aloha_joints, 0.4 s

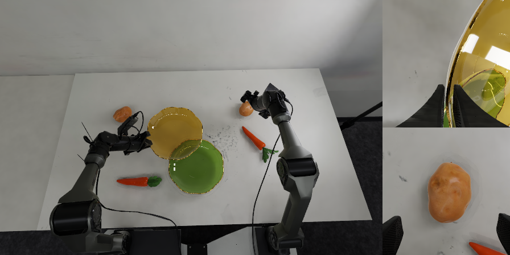R joints 2 127 -112 0 57 41, 538 -271 117, 38 2 -92, -56 -79 -25, 92. L joints 4 100 -63 -46 52 5, 372 200 112, 26 -52 -81, 36 -73 58, 7. Camera 76 28 941, 40 -1 -91, -3 -100 0
[0.066, 1.750, -1.107, -0.799, 0.902, 0.082, 0.07, 0.043, 2.212, -1.959, 0.007, 1.002, 0.711, 0.92]

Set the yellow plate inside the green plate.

[-0.162, 1.687, -0.986, -0.759, 0.965, 0.222, 0.00, 0.043, 2.212, -1.959, 0.007, 1.002, 0.711, 0.93]
